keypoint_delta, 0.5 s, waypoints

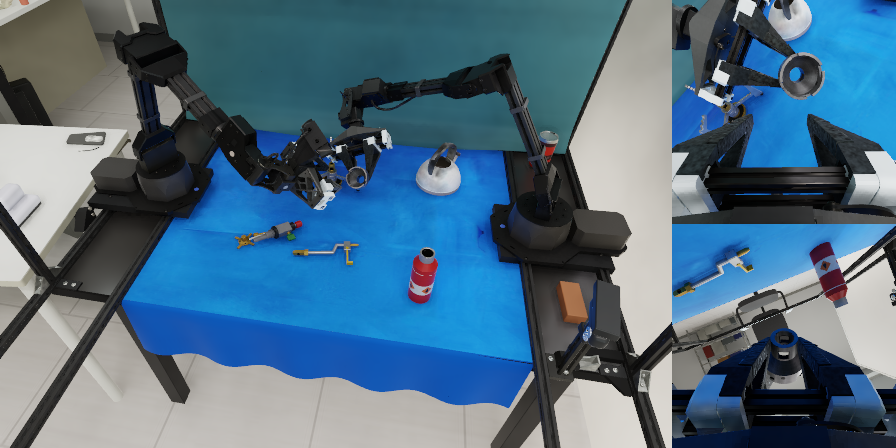R 56 639 807, 9 51 -85, 92 -38 -13, 27. L -15 611 770, 65 51 56, 47 30 -83, 55. Camera 792, -1 70 71, 100 1 0

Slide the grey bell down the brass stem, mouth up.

R500516501526480490475499497 L527503479502482524488481515
